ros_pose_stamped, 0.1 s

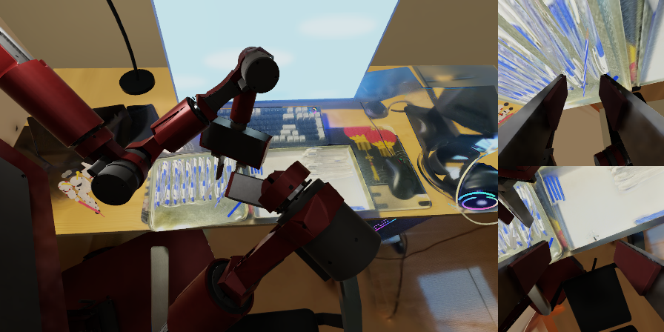R 427 -15 127, 23 24 -94, 72 -69 0, 71. L 378 120 53, -37 -29 -88, 62 -78 0, 35. Camera 274 -154 614, 27 43 -86, 88 -47 4
right_pose: {position: {x: 0.4274, y: -0.0146, z: 0.1272}, orientation: {x: -0.906, y: -0.389, z: -0.157, w: 0.066}}
right_gripper: {position: 0.0714}
left_pose: {position: {x: 0.3782, y: 0.1205, z: 0.0531}, orientation: {x: 0.916, y: 0.319, z: -0.230, w: 0.078}}
left_gripper: {position: 0.0351}

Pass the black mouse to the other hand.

right_pose: {position: {x: 0.4344, y: -0.0167, z: 0.1305}, orientation: {x: -0.903, y: -0.387, z: -0.170, w: 0.074}}
right_gripper: {position: 0.0764}
left_pose: {position: {x: 0.3780, y: 0.1205, z: 0.0599}, orientation: {x: 0.916, y: 0.319, z: -0.231, w: 0.078}}
left_gripper: {position: 0.0634}
